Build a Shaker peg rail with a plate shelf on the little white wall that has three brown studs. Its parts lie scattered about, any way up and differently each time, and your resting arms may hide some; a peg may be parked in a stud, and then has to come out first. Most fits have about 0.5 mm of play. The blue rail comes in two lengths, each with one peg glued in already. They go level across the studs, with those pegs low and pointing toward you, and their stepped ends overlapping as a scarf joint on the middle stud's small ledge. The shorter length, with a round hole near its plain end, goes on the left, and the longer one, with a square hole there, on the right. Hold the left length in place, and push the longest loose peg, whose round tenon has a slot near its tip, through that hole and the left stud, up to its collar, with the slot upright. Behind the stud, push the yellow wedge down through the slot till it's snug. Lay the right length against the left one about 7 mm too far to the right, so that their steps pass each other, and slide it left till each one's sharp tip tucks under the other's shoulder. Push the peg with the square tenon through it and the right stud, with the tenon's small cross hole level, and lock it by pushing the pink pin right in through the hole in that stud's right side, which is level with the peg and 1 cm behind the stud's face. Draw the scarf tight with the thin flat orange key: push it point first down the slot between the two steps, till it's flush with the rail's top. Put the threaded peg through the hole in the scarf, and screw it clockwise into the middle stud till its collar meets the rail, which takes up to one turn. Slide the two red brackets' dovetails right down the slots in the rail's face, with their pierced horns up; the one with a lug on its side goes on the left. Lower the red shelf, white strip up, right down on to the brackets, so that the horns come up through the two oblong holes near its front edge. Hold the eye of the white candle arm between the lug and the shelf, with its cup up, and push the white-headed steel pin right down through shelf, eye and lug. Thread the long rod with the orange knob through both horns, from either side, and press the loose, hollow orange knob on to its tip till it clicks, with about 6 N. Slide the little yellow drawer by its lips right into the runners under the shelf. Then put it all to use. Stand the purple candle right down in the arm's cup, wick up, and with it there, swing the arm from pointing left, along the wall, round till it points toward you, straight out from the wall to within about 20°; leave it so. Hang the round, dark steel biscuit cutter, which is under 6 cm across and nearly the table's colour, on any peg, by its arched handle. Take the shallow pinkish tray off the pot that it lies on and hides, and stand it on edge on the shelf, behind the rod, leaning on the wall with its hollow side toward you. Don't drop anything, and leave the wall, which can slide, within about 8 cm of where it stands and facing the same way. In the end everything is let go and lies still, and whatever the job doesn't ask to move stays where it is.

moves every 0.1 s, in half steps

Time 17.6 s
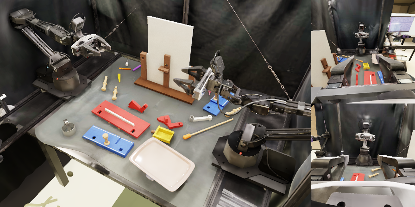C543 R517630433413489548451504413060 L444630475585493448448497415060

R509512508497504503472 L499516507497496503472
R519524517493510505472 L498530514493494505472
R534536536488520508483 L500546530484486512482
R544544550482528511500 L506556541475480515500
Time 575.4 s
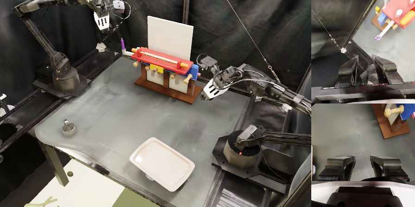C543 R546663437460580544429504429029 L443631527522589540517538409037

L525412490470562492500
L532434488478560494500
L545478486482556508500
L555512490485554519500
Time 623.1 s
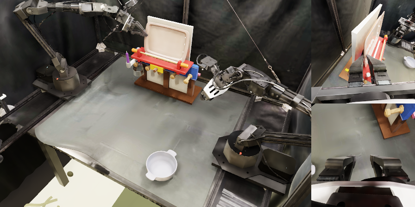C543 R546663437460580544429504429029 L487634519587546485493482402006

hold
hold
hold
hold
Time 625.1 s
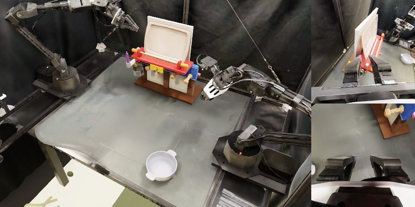C543 R546663437460580544429504429029 L476627522587546485492482402021

L496502499
L497504500
L497502500
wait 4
L488510489502502504539
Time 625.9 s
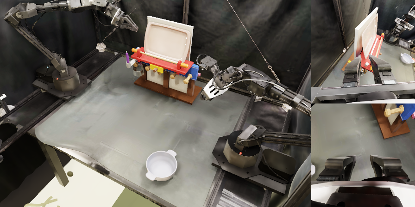C543 R546663437460580544429504429029 L475628522587547485493482402027

L478520480502504510539
L460532461505510515527
L448542447507516519508
L429554433513520525500
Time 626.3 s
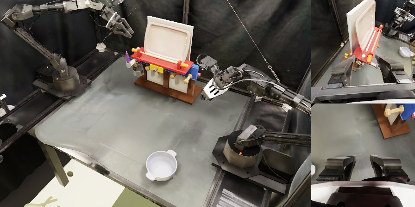C543 R546663437460580544429504429029 L468633516582555483490483402059

L414564425514522529500
L403570423518524527500
L399574430521524527500
L398574440525526523500
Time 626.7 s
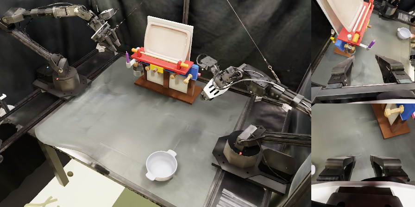C543 R546663437460580544429504429029 L451644504569569479480490402059

L401572449525526520500
L413566456522526517500
L424560461519526515500
L440552471515524513500
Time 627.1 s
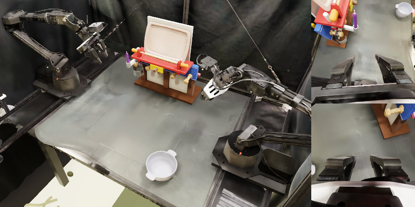C543 R546663437460580544429504429029 L436655496559577478467499406059

L451546474512522514500
L465534482508514512500
L474526484505512510500
L485518492503508506500
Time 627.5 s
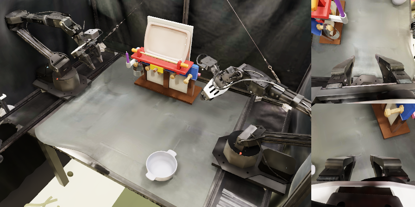C543 R546663437460580544429504429029 L430659493553581476460500409059

L496510496
L500506497
L500504497
L500504497
L500506497
L500506497
L501504499
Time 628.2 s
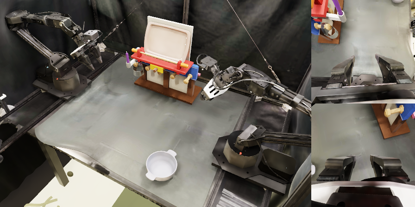C543 R546663437460580544429504429029 L429660492552582476458500409059

hold
hold
hold
hold
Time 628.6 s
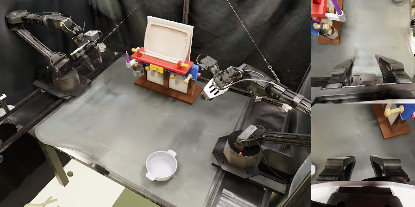C543 R546663437460580544429504429029 L429661492552582476458500409059

hold
hold
hold
hold
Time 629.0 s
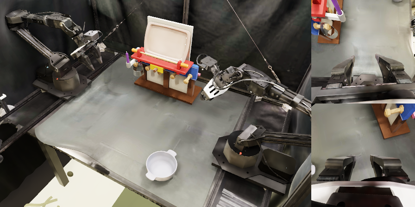C543 R546663437460580544429504429029 L429661492552582476458500409059

hold
hold
hold
hold
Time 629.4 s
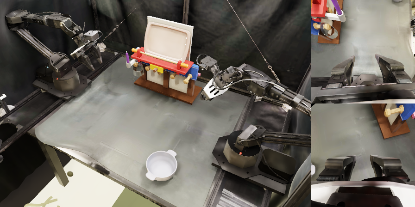C543 R546663437460580544429504429029 L429661492552582476458500409059

hold
hold
hold
hold
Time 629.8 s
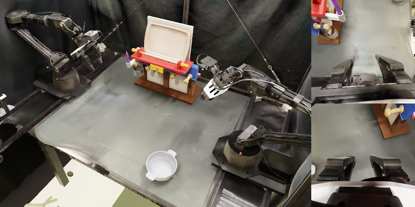C543 R546663437460580544429504429029 L429661492552582476458500409059

done
